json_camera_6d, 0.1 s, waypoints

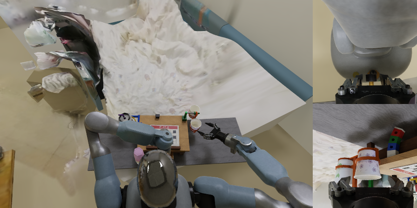R 301 154 1160, -63 -28 72, -72 57 -40, 84. L 43 427 1090, 1 81 59, -100 -1 3, 39. Camera 1296, -2 -56 -83
{"right": {"position": [0.301, 0.154, 1.160], "rotation": [0.298, 0.773, 0.560, -0.719, 0.568, -0.402], "gripper": 0.084}, "left": {"position": [0.043, 0.427, 1.090], "rotation": [-0.024, 0.588, -0.809, -1.000, -0.007, 0.025], "gripper": 0.039}}

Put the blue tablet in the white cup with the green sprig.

{"right": {"position": [0.301, 0.154, 1.160], "rotation": [0.302, 0.772, 0.559, -0.719, 0.570, -0.398], "gripper": 0.084}, "left": {"position": [0.043, 0.427, 1.090], "rotation": [-0.023, 0.596, -0.803, -1.000, -0.005, 0.024], "gripper": 0.040}}
